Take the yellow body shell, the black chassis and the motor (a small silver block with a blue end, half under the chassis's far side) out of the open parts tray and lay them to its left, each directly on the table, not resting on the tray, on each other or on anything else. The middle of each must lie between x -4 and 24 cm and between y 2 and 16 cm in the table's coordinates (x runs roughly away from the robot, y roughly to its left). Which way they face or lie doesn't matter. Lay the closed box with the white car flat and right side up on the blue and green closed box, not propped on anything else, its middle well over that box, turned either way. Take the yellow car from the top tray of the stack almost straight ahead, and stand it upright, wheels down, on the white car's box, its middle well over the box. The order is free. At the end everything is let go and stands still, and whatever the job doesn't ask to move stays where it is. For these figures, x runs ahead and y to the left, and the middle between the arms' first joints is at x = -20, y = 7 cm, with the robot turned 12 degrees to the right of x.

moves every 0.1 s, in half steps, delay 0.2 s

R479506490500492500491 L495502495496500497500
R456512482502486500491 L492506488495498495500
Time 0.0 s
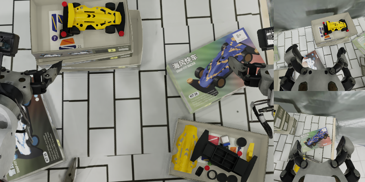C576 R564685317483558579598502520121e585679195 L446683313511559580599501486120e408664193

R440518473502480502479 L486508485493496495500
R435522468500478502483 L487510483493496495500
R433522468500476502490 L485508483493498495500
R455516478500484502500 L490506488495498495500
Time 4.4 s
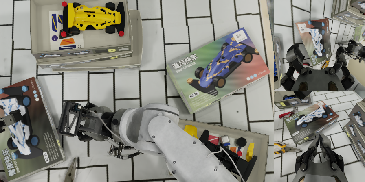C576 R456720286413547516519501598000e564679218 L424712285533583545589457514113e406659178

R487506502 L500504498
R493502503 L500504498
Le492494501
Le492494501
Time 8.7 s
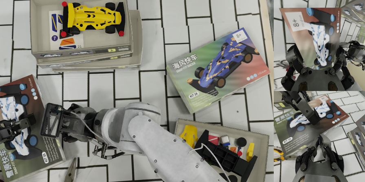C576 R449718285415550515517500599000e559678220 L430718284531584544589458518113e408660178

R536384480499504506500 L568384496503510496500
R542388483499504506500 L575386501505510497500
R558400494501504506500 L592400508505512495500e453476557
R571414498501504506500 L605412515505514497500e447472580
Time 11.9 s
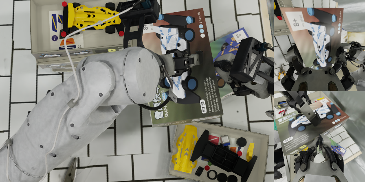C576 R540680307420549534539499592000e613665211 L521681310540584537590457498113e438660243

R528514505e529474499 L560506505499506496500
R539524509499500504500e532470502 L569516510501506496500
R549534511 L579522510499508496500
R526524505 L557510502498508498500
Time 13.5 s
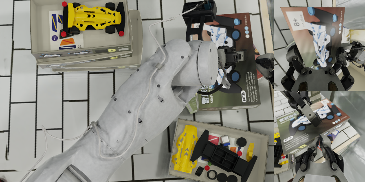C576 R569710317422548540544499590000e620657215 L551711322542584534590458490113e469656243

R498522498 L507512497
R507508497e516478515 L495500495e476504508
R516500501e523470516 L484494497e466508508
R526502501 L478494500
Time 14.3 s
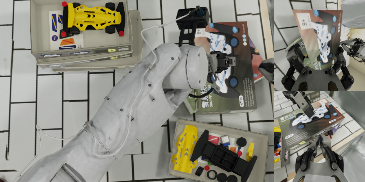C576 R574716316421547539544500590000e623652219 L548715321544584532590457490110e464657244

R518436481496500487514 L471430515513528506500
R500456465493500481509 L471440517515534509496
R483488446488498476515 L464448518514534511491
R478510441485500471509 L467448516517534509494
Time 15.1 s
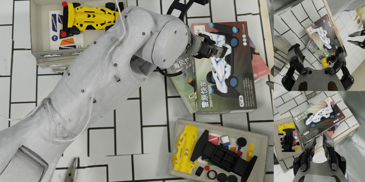C576 R574703304437570534546498589024e637631212 L536693324548584526580471448110e449649254

R465520435485500473518 L447470521514534511500e455462523
R465518435485500473512 L441472522514534511500e451460522
R466514441486500473518 L432480529516532511500
R465512445488498478512 L428490526512530510500
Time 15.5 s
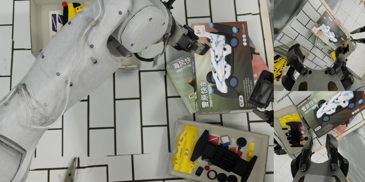C576 R569708291455585526547498588046e637629211 L527686327549585522565482426110e441643258

R474508463493498484507 L448496519507518507500
R476508465493500484513 L447498521509518506495
R477512459491502480512 L440502520511526506495
R472510461493500484507 L439504522509518508500
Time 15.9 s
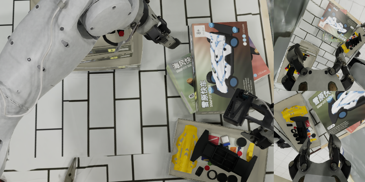C576 R564711281470594519547497588063e635634213 L515685332548586519550492414110e434638260

R474510461491500484512 L443504522509518508500
R475512457489500480511 L439502522511526508500e473472505
R474510461491500484507 L439504522509520508500e475474506
R477508468494500487510 L448502519507516507500
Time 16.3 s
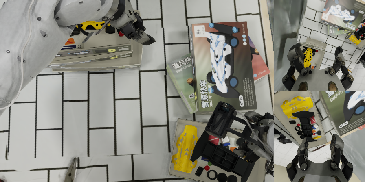C576 R561714273485598513548496588079e632641216 L503686335547587517534500406106e429635260

R484508475494500487510e487508530 L456502517507516505500
R482506476494500491506e490498533 L461500515505512505500
R491502484497500491500 L469500513504510503500
R494502487497500493500 L478500510506508503500
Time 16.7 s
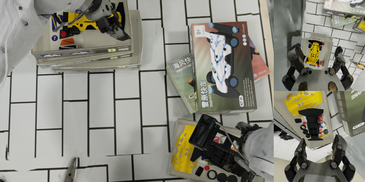C576 R557716266495600508548496588091e627647221 L493687338545588515521506402106e425632261

R494502489 L482500507504504503500
R495502495498500498500e500486522 L487498504502506502500e491478506
R497502493499500496500e501480527 L487498506502506502500e491474506
R501500496499500494500 L480500509503506505500
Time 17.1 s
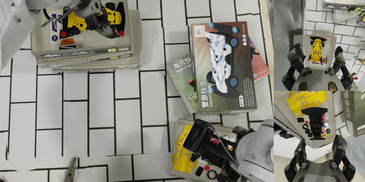C576 R555717264499600506547496588092e625647224 L489687340545588515516508402106e424630261

R499502494 L484500507504506503500
R495502493498502498500 L485500505
R497502493e500482522 L489498504502502500500
Re503482519 L495498503e495480505
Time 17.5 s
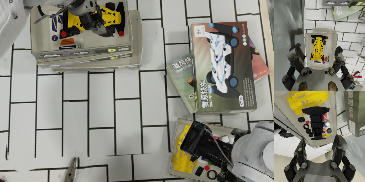C576 R555717263502600505547495588092e625645228 L486687341544588514512510401106e423627262

R506498503 Le497482506
L495498503
hold
hold
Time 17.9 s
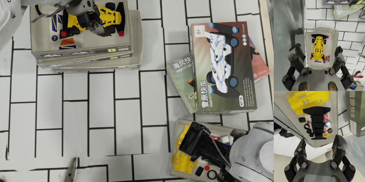C576 R555718262502600505548495588092e625644230 L485687341545588514511511401106e422625262

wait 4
R500518500
R500534498
R501542494
R499538494e494498511
R501534496e495494515
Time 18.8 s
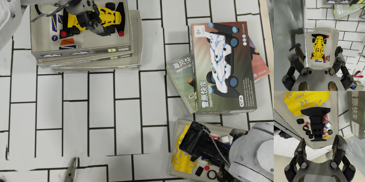C576 R555722263502600505548495587092e625644230 L485687341544588515511511401106e422625262

R504524501
R502518500
R500516500
R498518498
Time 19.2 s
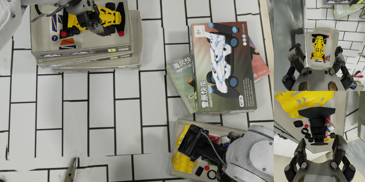C576 R555727262502600504548495588092e624644231 L485687341544588515511511401106e422625262

R499518496e495494515
R499518496e497490518
R502512500
R500504502
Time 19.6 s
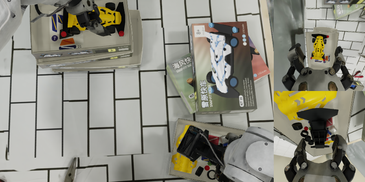C576 R555731262502600504548495587092e624644232 L485687341544588515511511401106e422625262

hold
hold
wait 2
R500500500500498500460
R500502500500498500460
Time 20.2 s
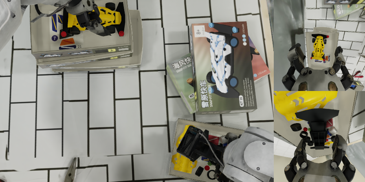C576 R555732262502600504548495588092e623643234 L485687341544588515511511401106e422625262

R502502500500498500460
R502502500500500500460
R500502498500500498460
hold
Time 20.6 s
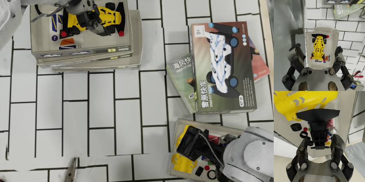C576 R555732262502600504547495588079e623643234 L485687341544588515511511401106e422625262

R500496500
R502490500
R500470500
R500456500
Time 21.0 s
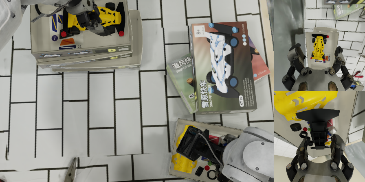C576 R555732262503600504547495588079e623643234 L485687341544588515511511401106e422625262

R498432502
R500412502e518454511
R499440506e512464512
R501482508
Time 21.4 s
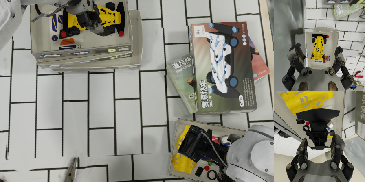C576 R555721261503600503548496588079e625640234 L485687341544588515511511401106e422625262

R502504498
R500504498
R500500500
hold
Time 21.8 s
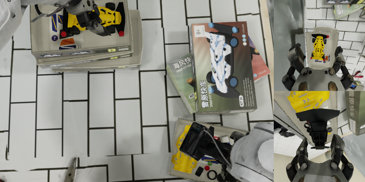C576 R555716262503600504547495588079e626636236 L485687341544588515511511401106e422625262

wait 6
R482500509500498500490
R462498518500494500490
R442496528500490500490
R436496531500490502490e448498566
R436496531500490502490e448488566
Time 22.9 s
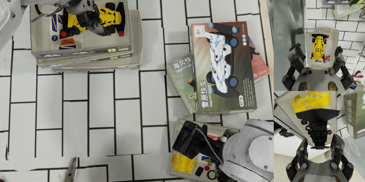C576 R550716264503600504545495589079e622638240 L485687341544588515511511401106e422625262

R441494536500490498490
R437494534500490500490
R433496533500488500490
R433496533500490500490e436480554
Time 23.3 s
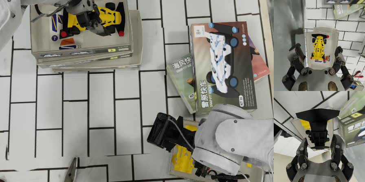C576 R537715270502600504538496592079e611638252 L485687341544588515511511401106e422625262

R433496533500490500490e434470553
R438494538502490498490
R435494535500490500490
R433496533498488500490
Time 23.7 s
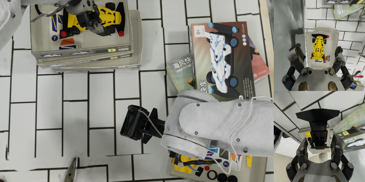C576 R523715276502600503531496595079e598636261 L485687341544588515511511401106e422625262

R433496535500490500490e429468534
R433494533500490500490e429460532
R438492538502488498490
R435496535500490500490
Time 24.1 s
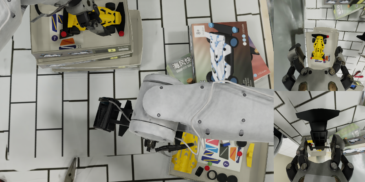C576 R509714282501600502524498597079e584634267 L485687341544588515511511401106e422625262

R433498533500490502490
R431496532500490502490e423470511
R434496531498492500490e420466506
R440508538502490498490
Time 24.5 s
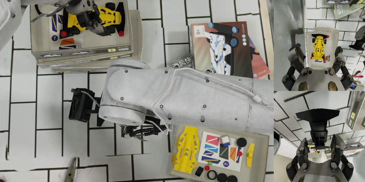C576 R496714288500600502516498599079e570631269 L485687341544588515511511401106e422625262

R441526534502492500490
R447536525500492500490
R469552513
R489568504
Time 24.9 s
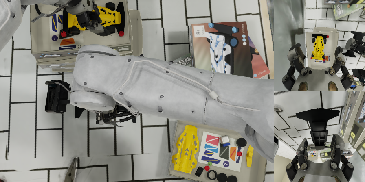C576 R483716295500600502509498600079e555629269 L485687341544588515511511401106e422625262

R500570498
R499556496
R501548496
R500540498
